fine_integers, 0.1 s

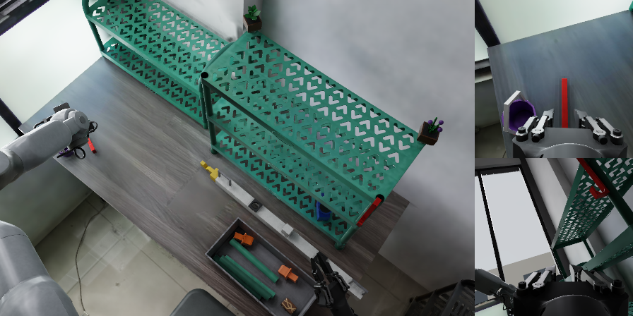R 467 -47 227, 34 83 45, 92 -20 -33, 24. L 388 794 65, 19 48 -85, 93 -36 1, 34. Camera 155 -40 1320, 34 27 -90, 62 -79 0
46665,-4718,22713,-11268,-4734,-14024,2443,38762,79402,6497,-22772,-15731,-6471,3361

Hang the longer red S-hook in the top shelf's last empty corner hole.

46649,-4698,22696,-11265,-4732,-14027,2440,39131,80136,5188,-22644,-15755,-6353,3406
